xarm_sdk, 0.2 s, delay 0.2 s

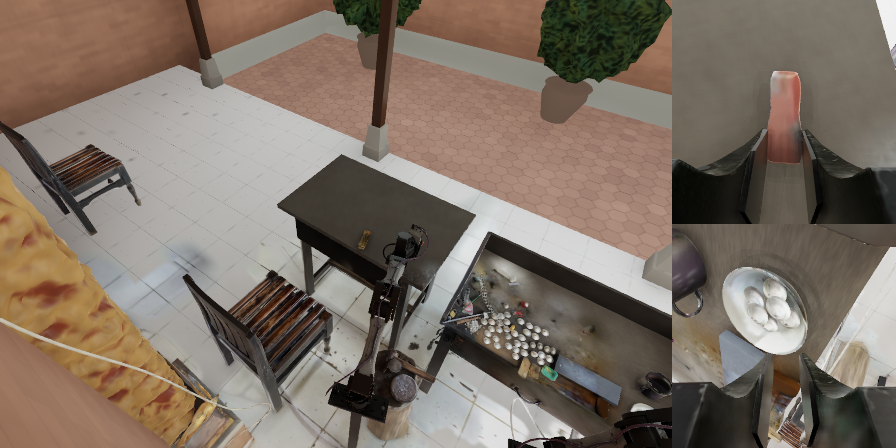R 178 -659 73, 46 -18 -87, -87 8 -48, 21. L 711 232 81, 88 -36 -32, -38 -93 0, 27. Camera -433 259 1379, 66 21 -72, 30 -95 0
right.set_servo_cartesian([178.4, -658.6, 73.4, -151.1, -7.0, -99.3])
right.set_gripper_position(209)
left.set_servo_cartesian([710.5, 231.6, 80.8, -179.9, -71.1, -22.2])
left.set_gripper_position(263)

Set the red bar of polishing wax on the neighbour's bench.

right.set_servo_cartesian([176.4, -664.6, 59.0, -150.8, -5.8, -99.6])
right.set_gripper_position(205)
left.set_servo_cartesian([710.4, 231.6, 80.6, -180.0, -71.0, -22.2])
left.set_gripper_position(0)
